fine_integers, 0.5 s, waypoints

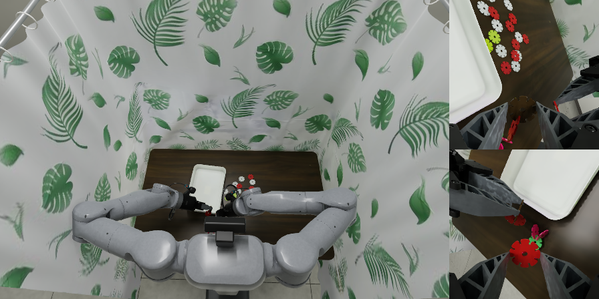R 239 39 137, 1 57 -82, 38 -77 -52, 31. L 274 93 116, 0 -81 -59, -38 -55 74, 31. Camera -122 -12 1320, 52 3 -85, 3 -100 -1
23950,3891,13660,-25016,-4889,-1683,3064,27426,9284,11617,21688,-4318,2239,3071

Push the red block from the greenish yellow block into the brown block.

23554,6492,12712,-24443,-5044,-1790,2422,27425,9264,11612,21694,-4299,2215,2420
